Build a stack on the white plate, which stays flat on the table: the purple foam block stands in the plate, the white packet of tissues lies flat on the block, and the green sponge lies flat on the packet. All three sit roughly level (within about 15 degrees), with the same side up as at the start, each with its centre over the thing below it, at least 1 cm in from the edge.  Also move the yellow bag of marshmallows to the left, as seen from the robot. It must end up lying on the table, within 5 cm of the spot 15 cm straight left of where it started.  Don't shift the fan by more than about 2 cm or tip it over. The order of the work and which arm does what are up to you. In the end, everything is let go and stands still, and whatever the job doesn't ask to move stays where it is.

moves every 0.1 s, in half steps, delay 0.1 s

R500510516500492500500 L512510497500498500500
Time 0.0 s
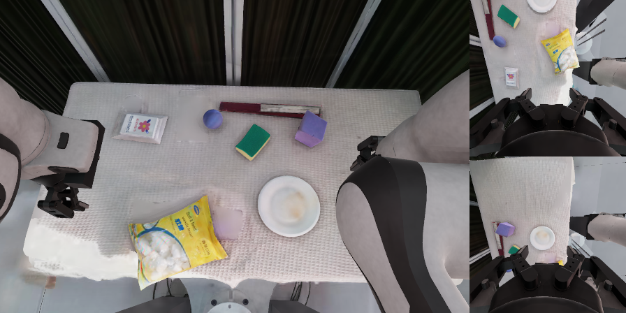C569 R552634284498600500496500400085e550550166 L430634290499600501496501400085e424550171

R501520532500486500500 L525522494500496500500
R500534551499480498500 L543536490500494500500
R501538560499474498500 L548542490500492500500
R500538563499474498500 L550544491499492498500
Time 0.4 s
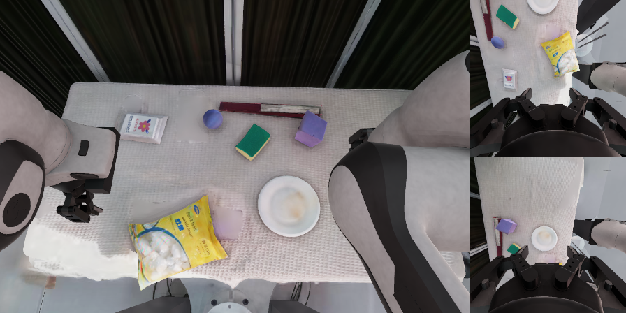C569 R552639291499600500508500400085e551547174 L435639288499600501499501400085e424550171

R502538562500474500500 L550544491499492498500
R501538560502474499500 L550544491499492498500
R501538560502474499500 L550544491500492500500
R501538560499474498500 L550544491500492500500
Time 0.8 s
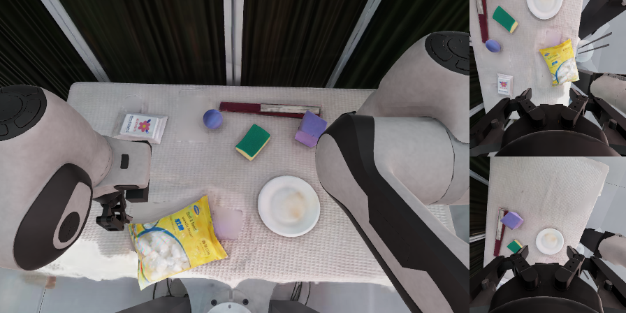C569 R552647303499600500528500404085e552543191 L446648286500600500504500400085e425549173

R502540562499474498500 L550544491500492500500
R502540562499474498500 L552542490500492500500
R500540558500474500500 L550544491500492500500
R500540558500474500500 L550544491499492498500
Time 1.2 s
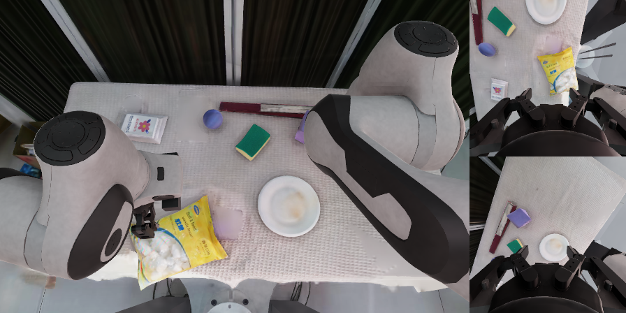C569 R552656315500600500546499411085e552542207 L456657284499600500510500400085e426547178

R501540560501474502500 L550544491499490498500
R500542558501474502500 L550544491500490500500
R498542559500474500500 L552544490500492500500
R498542559500474500500 L549542492500492500500
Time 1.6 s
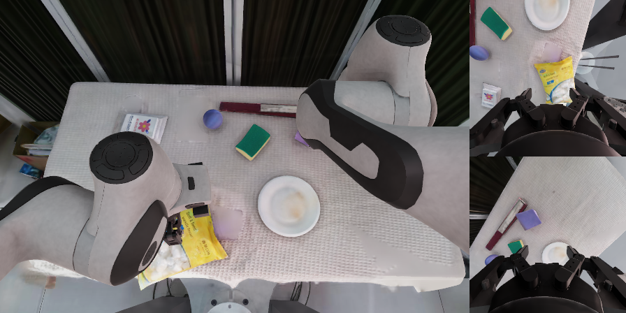C569 R553664327500600500563500422085e551545223 L466666281500600500516500401085e428545185

R498544559500474500500 L544540492500492500500
R500546558499474503500 L540534492
R500544554498476501500 L535528493499496498500
R499526533500486500500 L520514498
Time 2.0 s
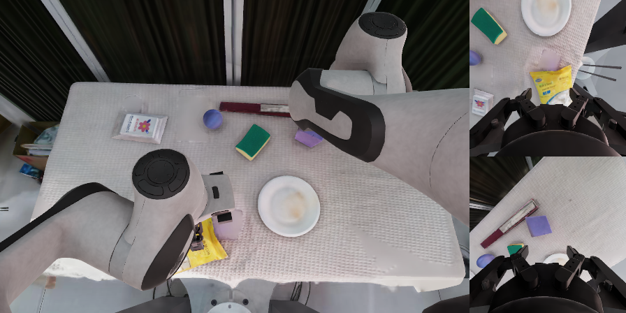C569 R553674339500600500577499436085e550550236 L475674280500600500520500402085e431543193

R499522526500488500500 L515510498500496500500
R498522524501484502500 L515510498
R500530531500486500500 L515514498
R499530526500490500500 L507508500
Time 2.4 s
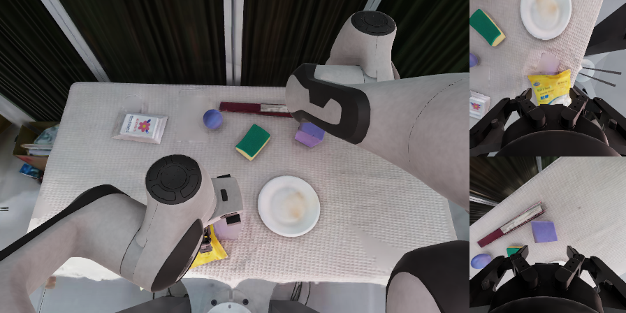C569 R552679345500600500583500445085e549553243 L478676279500600500522500403085e433543196

R499518517500490500500
R501514513500492500500
R502514511500494500500
R501512509
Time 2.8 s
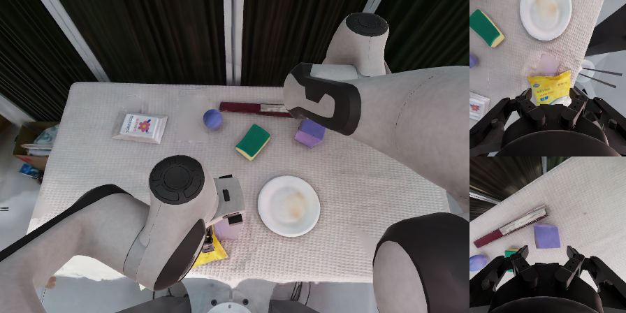C569 R552683348500600500587499450085e549556248 L479677279500600500522500403085e433543197

R500510507500496500500
R499512505500494500500
R500516507500494500500
R500514504
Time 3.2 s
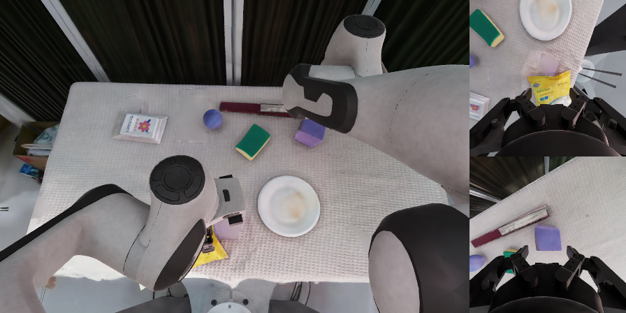C569 R552685349500600500588499453085e549558250 L479676279500600500523500403085e433543197

R502506503
hold
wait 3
R502514503500492500500 L514510501
R505528504500488500500 L529522501
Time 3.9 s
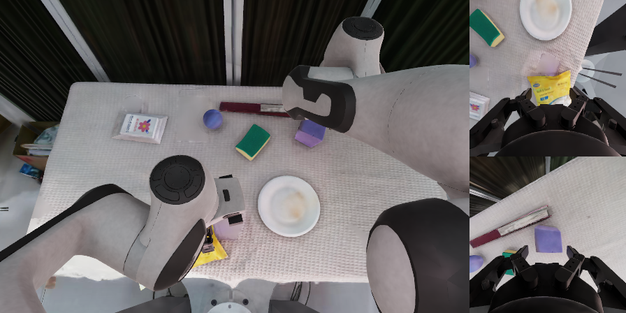C569 R552686349500600500589499455085e549559251 L479677279500600500523500403085e434543199

R506542506500490500500 L543544502
R502544503500492500500 L543558505
R499538503501492502500 L538562505
R499534503 L533562504
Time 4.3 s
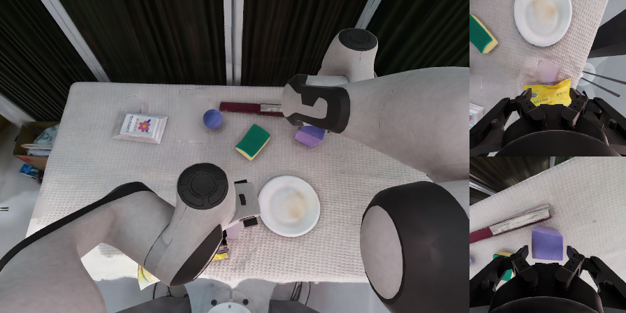C569 R553694350500600499592499461085e550562255 L487685279500600500522500403085e437543211

R501534502 L527566502
R498532501 L523566503
R497524502 L514566503
R499516503 L506564506
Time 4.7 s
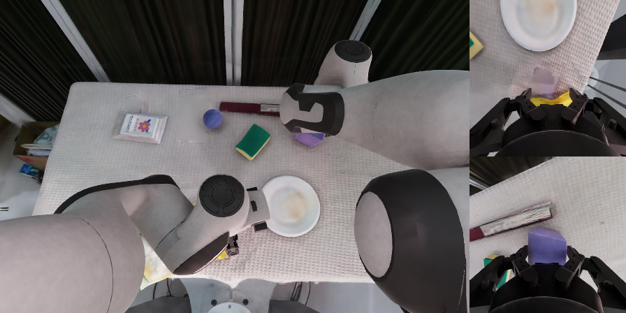C569 R553701350500600500593500463085e550565258 L492699279500600500523500403085e440547229

R499508503500502500460 L492554502
R499506503500502500460 L481544500
R499502503500500500460 L464520503
R498500501500500500460 L460510499
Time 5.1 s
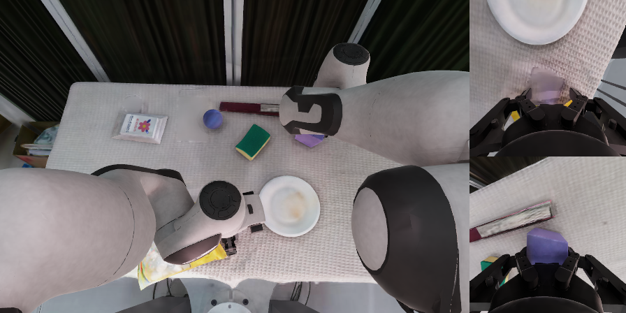C569 R553703350500600500593500462068e550566260 L489708279500600500523500403085e442552241

R498500501500500500460 L456504496
R498502501500500500460 L452502498
R500496500500500500460 L439500499
R500488500500500500460 L429500498
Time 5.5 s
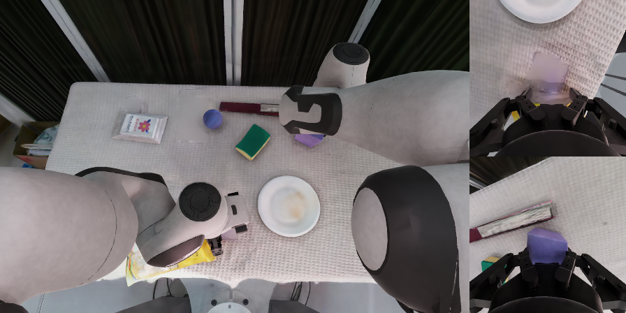C569 R553703350500600500593500462062e550566259 L480709279499600500523500403085e439551240

R500484500 L431500497
R499462498 L433500498
R499446498 L433500498
R501436497 L429502498
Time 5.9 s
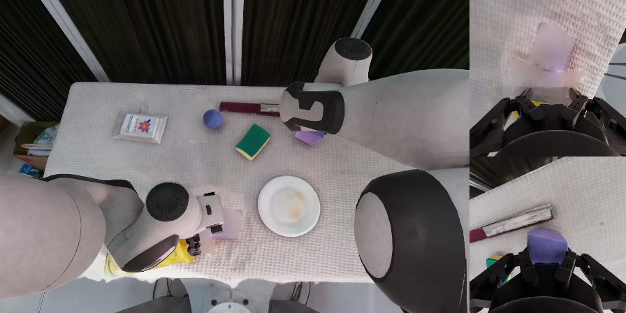C569 R553698351500600500593500462062e550564257 L466709279499600500523500403085e434549238

R498440485 L437502496
R494444475 L447500497
R488452456 L457500498
R483460445 L460500499
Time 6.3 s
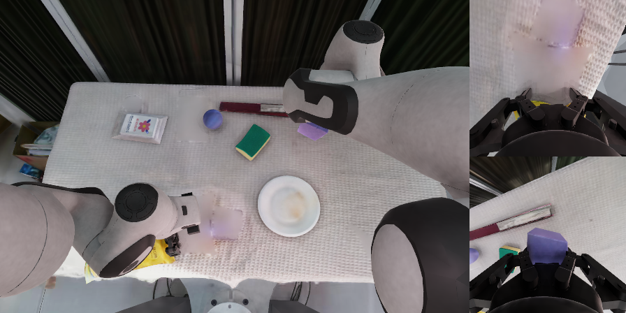C569 R552686348500600500593500462062e550557249 L454709279500600500523500403085e430548237

R482480436 L473502498
R481488437 L480500498
R481492437 L490500499
R480494435 L495500499
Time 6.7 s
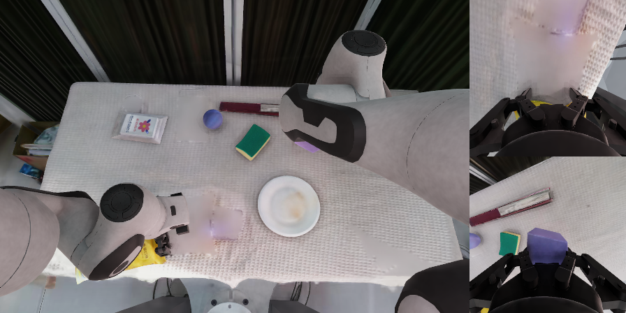C569 R548681335500600499593500462062e549551239 L449709279500600500523500403085e428548236

R480498435 L499482498
R480500435 L499466498
R481504437 L496444498
R481506437 L499436494
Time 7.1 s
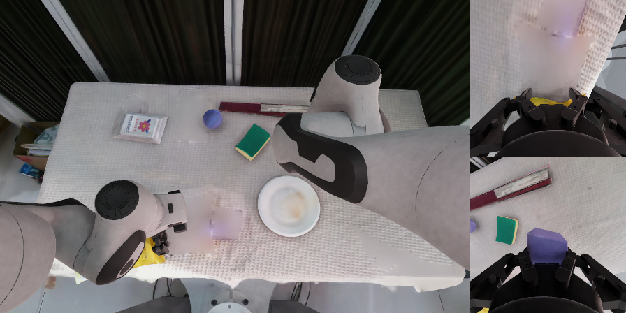C569 R543681322500600499593500462062e549547230 L448705279500600500523500403085e430546227

R481510437 L506426499e550486362
R481510437 L504420502e537494356
R480512440 L495434519499504498500
R480516440 L485456537499506498500
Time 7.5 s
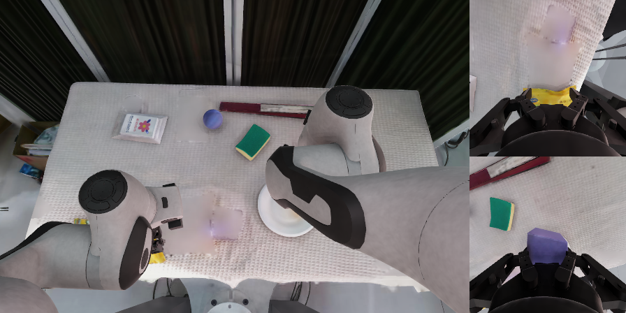C569 R539684309500600499593500462062e548544222 L448690280499600501522501402085e438543204

R483520445 L479470555499508498500
R483522449 L477476558499508498500
R489520462 L481486561497508499500
R489520469 L478490565497508499500
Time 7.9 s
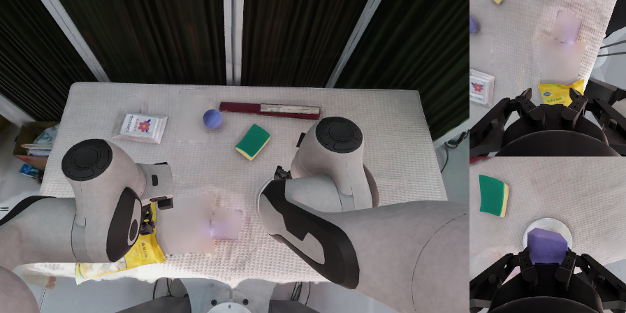C569 R535688298500600499593500462062e548544218 L444683290500600500517501401085e438543204

R493520481 L478494565500508500500
R496520489 L480496563500510500500
R498512497 L479500562499510498500
L479502566499508498500
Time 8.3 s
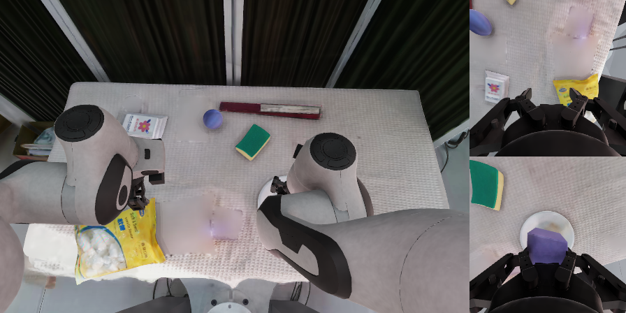C569 R534692294500600500593500462062e547544219 L440681304499600500510500401085e433543215

L476504566499508498500
L478506565500508500500
L480508563500508500500
L478510565500510500500
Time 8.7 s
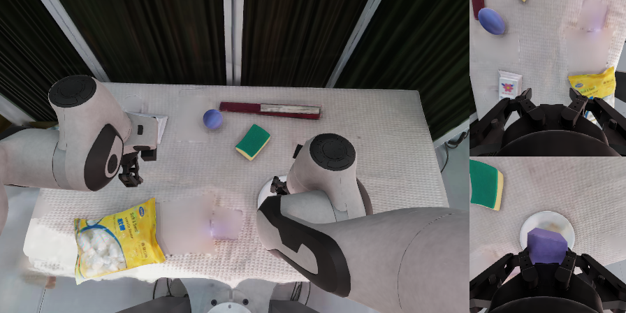C569 R534692294500600500593500462062e547544219 L435682317500600500504500400085e427545227

L478512565498508501500
L478512565497508499500
L480514563499508498500
L479516562500508500500
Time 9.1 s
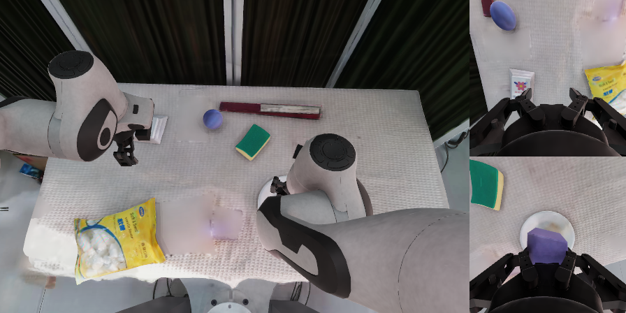C569 R534692294500600500593500462062e547544219 L431684331500600500498500400085e420549238

L476518561500508500500
L480520563498510501500
L480522563500510500500
L481524561500508500500
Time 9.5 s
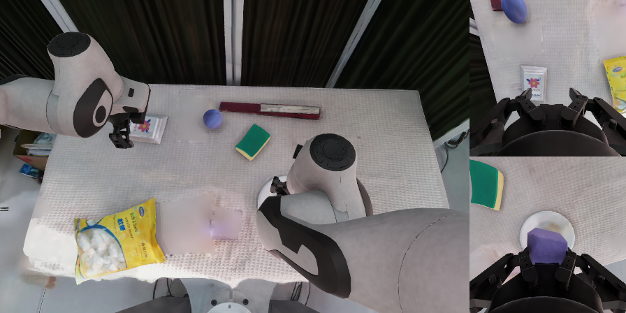C569 R534692294500600500593500462062e547544219 L426687343500600500492500400085e415555248

L488516535
L491516528498504501500
L493516527498506501500
L489522532
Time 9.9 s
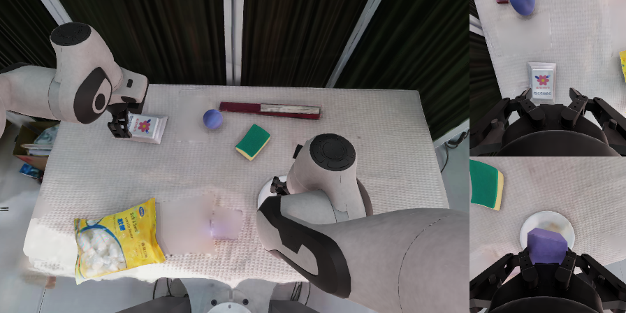C569 R534692294500600500593500462062e547544219 L423689351500600500488500401085e412560255

L488524526499504498500
L493518516
L499514514500504500500
L498514513
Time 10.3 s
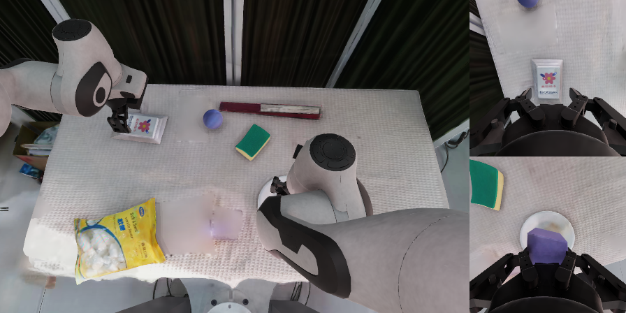C569 R534692294500600500593500462062e547544219 L422693356500600500486500401085e410564259

L498512508
L496514505
L498516504500504500500
L499520505
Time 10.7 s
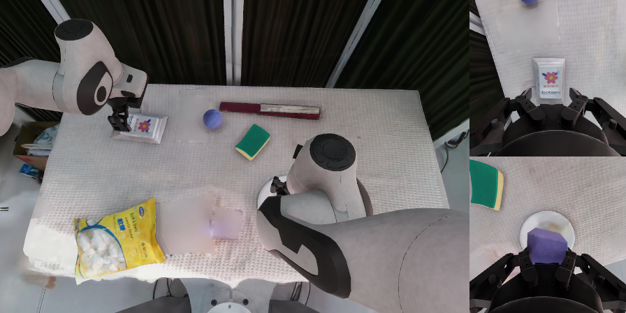C569 R534692294500600500593500462062e547544219 L421694358500600500485500401085e410565261

L499514505
L499506503
hold
L502504499
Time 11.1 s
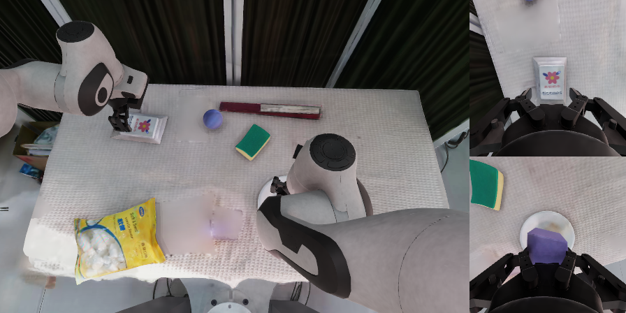C569 R534692294500600500593500462062e547544219 L421696358500600500484500401085e409567262

L500504500
hold
hold
hold
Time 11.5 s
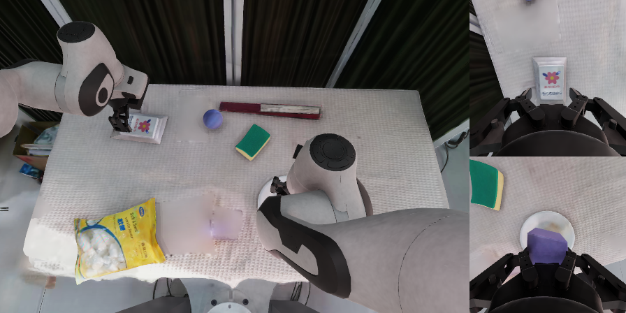C569 R534692294500600500593500462062e547544219 L421696358500600500483500401085e410567262

R502516499 L501516497
R503530498 L500528493500498500500
R503542501 L500540493
R502540503 L498540497501496502500
R500528504 L498534501
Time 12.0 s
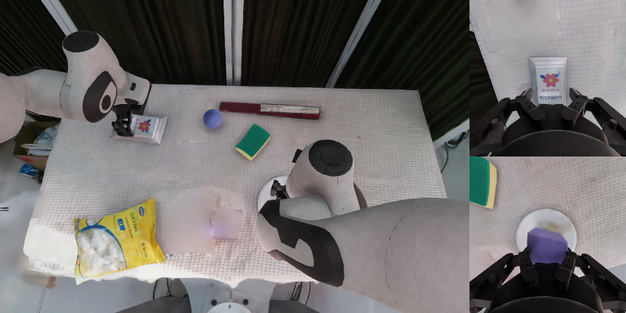C569 R535698293500600499593500462062e547545224 L421703357500600500485500401085e409569264

R500520504 L498530501
R500510504502500499523 L501522502
R501506502502500499523 L500516500
R501504502500500500523 L501508502500498500460
